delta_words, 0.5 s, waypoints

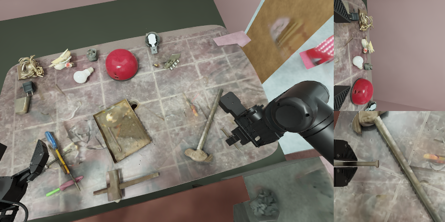R 249 692 135, 0 100 0, 82 0 58, 12. L -423 529 107, -8 26 96, 100 -2 8, 108. Camera 774, 0 94 34, 100 0 0

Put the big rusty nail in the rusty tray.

R left 187 up 2 away 28 cw 2 close 12
